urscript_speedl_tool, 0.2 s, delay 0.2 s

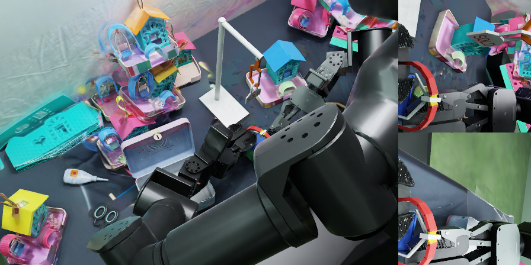R 192 990 479, -56 50 -66, -76 0 65, 4. L 118 989 516, 59 41 70, 76 1 -65, 4. Camera 1084, 0 89 46, 100 0 0

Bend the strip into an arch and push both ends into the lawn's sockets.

speedl(in_tool([-0.013, -0.002, 0.008, 0.00, 0.00, 0.00]), a=5) # right
rq_move(255) # right
speedl(in_tool([-0.012, 0.001, 0.006, 0.00, 0.00, 0.00]), a=5) # left
rq_move(255) # left
